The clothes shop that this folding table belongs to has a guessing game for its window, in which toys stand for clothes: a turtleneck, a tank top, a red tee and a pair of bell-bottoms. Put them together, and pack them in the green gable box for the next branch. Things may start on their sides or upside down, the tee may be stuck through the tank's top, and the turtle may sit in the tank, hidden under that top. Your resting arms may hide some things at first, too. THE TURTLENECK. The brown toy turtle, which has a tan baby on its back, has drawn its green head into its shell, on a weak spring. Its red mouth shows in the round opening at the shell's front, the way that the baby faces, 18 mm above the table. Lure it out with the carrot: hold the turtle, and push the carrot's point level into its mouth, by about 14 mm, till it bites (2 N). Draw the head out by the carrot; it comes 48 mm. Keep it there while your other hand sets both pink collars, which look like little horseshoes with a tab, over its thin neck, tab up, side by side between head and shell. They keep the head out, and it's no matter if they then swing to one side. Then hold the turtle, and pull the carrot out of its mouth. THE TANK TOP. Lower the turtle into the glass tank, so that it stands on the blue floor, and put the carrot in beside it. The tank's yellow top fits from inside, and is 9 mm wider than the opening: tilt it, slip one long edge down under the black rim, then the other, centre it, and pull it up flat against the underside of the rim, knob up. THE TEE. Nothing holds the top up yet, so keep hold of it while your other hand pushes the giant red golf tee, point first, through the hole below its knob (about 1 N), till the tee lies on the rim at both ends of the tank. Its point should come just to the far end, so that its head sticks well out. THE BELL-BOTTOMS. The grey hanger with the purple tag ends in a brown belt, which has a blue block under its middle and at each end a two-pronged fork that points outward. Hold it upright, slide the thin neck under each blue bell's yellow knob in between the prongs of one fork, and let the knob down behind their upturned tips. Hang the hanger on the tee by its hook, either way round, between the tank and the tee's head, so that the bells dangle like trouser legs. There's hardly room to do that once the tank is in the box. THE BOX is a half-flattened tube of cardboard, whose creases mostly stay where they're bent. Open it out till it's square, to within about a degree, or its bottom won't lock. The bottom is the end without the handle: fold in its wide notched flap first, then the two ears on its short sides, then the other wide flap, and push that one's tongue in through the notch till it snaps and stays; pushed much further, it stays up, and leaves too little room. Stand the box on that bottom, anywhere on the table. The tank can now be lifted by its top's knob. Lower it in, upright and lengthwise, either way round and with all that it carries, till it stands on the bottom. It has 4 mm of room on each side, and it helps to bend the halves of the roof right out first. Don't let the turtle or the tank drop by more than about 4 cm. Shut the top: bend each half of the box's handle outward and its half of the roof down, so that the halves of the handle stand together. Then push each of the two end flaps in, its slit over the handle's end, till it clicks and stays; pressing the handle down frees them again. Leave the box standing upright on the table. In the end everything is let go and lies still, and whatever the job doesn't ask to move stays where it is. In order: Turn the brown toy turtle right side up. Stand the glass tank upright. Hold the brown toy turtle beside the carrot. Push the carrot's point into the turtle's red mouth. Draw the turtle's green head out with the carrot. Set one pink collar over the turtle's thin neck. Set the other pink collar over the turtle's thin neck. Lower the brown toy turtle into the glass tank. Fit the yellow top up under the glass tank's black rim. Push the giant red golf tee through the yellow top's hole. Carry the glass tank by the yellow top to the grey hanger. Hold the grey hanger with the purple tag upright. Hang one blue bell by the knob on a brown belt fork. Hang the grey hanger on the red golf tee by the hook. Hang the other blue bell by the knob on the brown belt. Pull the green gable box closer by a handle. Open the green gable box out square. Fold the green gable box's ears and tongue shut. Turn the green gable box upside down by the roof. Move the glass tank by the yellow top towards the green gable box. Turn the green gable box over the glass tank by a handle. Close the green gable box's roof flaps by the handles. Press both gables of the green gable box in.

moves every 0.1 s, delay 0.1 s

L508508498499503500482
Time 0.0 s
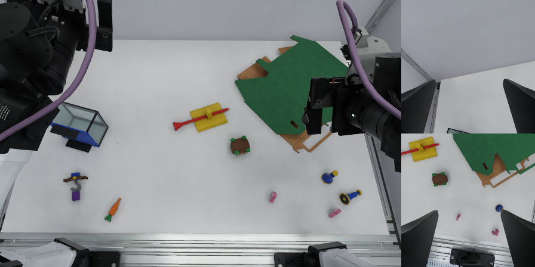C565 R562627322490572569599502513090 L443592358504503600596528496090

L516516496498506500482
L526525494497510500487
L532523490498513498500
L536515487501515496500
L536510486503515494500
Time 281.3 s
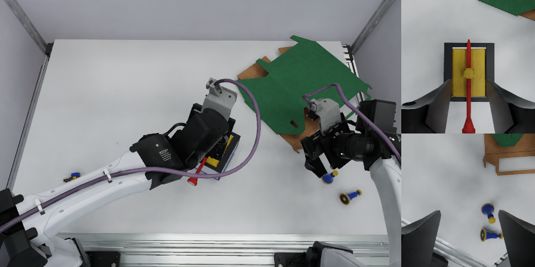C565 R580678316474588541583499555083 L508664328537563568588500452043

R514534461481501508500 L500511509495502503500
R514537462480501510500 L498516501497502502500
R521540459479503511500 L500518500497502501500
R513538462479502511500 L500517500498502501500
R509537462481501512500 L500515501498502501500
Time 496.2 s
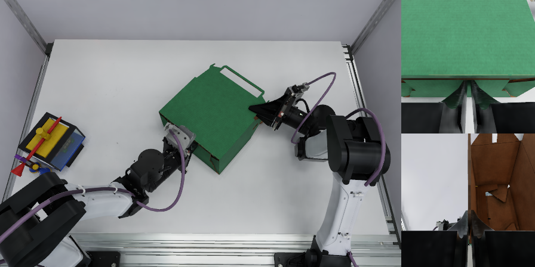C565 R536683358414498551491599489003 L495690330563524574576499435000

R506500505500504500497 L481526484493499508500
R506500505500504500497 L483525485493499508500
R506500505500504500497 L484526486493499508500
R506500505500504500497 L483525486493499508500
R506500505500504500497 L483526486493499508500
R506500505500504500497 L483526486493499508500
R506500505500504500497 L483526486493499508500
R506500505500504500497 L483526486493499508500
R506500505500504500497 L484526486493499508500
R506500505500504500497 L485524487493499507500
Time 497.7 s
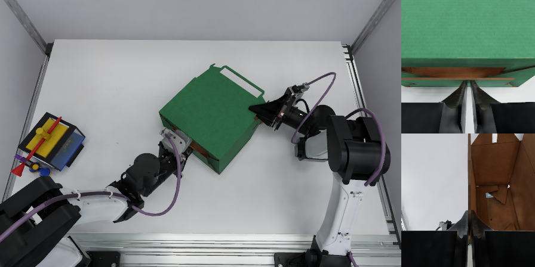C565 R536683358414498551491599489003 L492692328562527573576500435000

R506500505500504500497 L492516493495500505500
R505500505500504500497 L493516493495500505500
R505500505500503500497 L493516493495500505500
R505500505500503500497 L493516493495500505500
R505500505500503500497 L493516493495500505500
R505500505500503500497 L493516493495500505500
R505500505500503500497 L493515494496500505500
R505500505500503500497 L495512495497500504500
R505500505500503500497 L497507498
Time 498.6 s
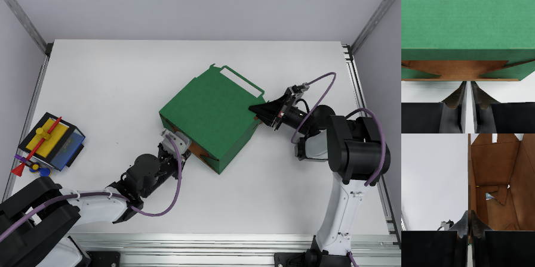C565 R536683358414498551491599489003 L491696326561532572576500435000

R504500505 L499503499
R502500504
R502500504
R502500504
R502500504
R502500504
R502500504
R502500503
R502500503
R502500503
R502500503
R502500503
R502500503
R502500503
R502500503
R502500503 L505500497497500502500
R502500503 L509501495495500504500
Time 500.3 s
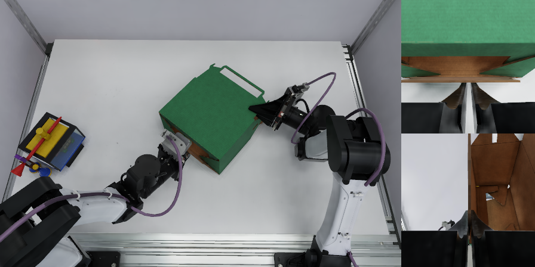C565 R536683358414498551491599489003 L490697326560535572576501435000

R501500503 L516499499496499503500
R501500503 L523492506
R501500502 L524487514502498496500
L523490518503498494500
R497500498 L521492519503499494500
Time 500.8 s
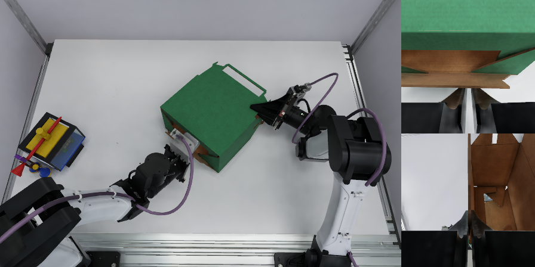C565 R537683359416498554490599489003 L494699326559540570576503435000

R496500497 L522488520504499493500
R496500497 L520481518505499492500
R496500497 L521477519506499491500
R496500497 L521476519506499491500
R496500497 L522475521506499491500
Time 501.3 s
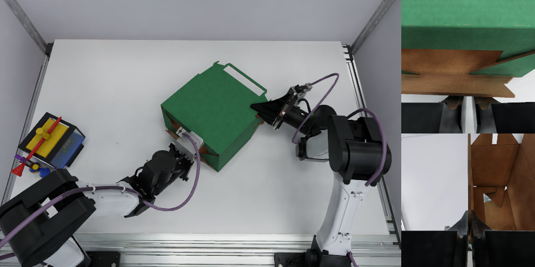C565 R537683360417498556490599489003 L496703328558542570576503435000

R497500497 L523475521506499490500
R497500496 L523474522506499490500
R496500495500497500497 L524474522507499490500
R495500495500496500497 L523474520507500490500
R495500494499496500497 L521473518507500490500
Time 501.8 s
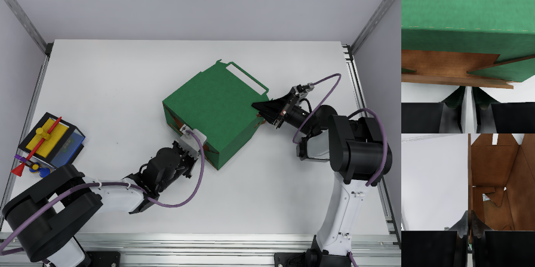C565 R538683361418498557490599490003 L497703330557543570576503435000

R494500494499496500497 L519472517507500490500
R494500494499495500497 L519471516507500490500
R494500494499495500497 L519471516507500490500
R494500494499495500497 L519471516507500490500
R494500494499495500497 L519471516507500490500
R494500494499495500497 L519471516507500490500
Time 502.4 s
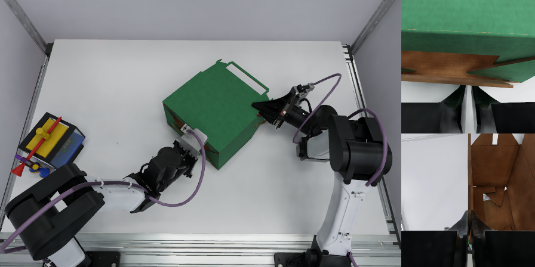C565 R538683361418498557490599490003 L498703330557543570576503435000

R495500494499496500497 L518472515507500490500
R494500493499495500497 L515474512506500491500
R493500492499494500497 L511479509505500492500
R492500491499494500497 L509482507504500493500
R491500491499494500497 L509483506504500493500
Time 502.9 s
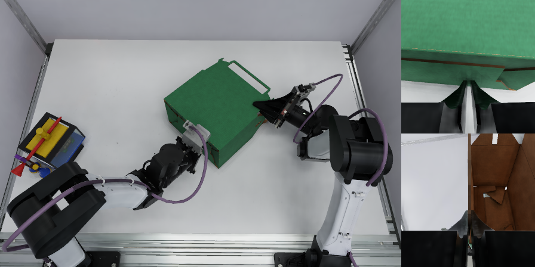C565 R539683361419498559490599490003 L500701332558540571576503436000

R491500491499494500497 L509483506504500493500
R491500491499493500497 L509483506504500493500
R491500491499494500497 L509483506504500493500
R491500491499494500497 L509483506504500493500
R491500490499493500497 L508484506504500494500
R491500490499493500497 L507486505504500495500
R490500489499492500497 L505489504503500496500
R489500488499492500497 L504491503502500497500
